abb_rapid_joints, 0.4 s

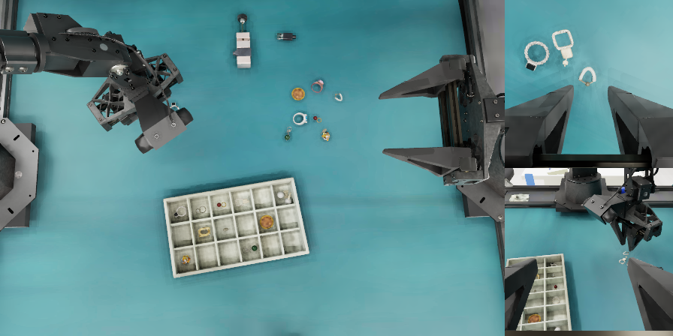R joints -2 -54 71 -1 -12 1, 4 -181 273, 1 100 -9, 100 -1 0, 64. L joints 21 7 35 0 49 77, 115 177 34, -1 2 -100, -57 82 2, 25. Camera -152 -8 794, 20 0 -98, -2 -100 0
T_ROB_R: MoveAbsJ [-2.1,-54.2,70.8,-1.3,-11.7,1.3], vmax, fine, tool0;
T_ROB_R: g_MoveTo 63.8;
T_ROB_L: MoveAbsJ [21.4,6.6,35.4,-0.1,49.2,76.5], vmax, fine, tool0;
T_ROB_L: g_MoveTo 24.8;

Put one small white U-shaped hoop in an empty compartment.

T_ROB_L: MoveAbsJ [21.8,8.8,35.7,-0.2,46.6,76.9], vmax, fine, tool0;
T_ROB_L: g_MoveTo 25.1;
